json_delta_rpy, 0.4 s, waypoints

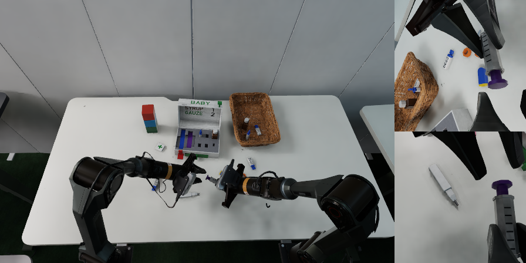R 244 -58 98, 36 60 -72, 89 -45 6, 17. L 271 14 109, 9 -82 -56, -53 44 -73, 34. Camera -89 43 963, 55 -2 -84, -2 -100 1

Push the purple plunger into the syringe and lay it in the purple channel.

{"right": {"position": {"x": 10.9, "y": 5.9, "z": -0.5}, "rotation": {"roll": -0.7, "pitch": 0.5, "yaw": -1.4}, "grip": 0.01}, "left": {"position": {"x": -10.6, "y": 36.2, "z": -6.9}, "rotation": {"roll": 1.4, "pitch": 11.9, "yaw": 8.4}, "grip": 0.36}}
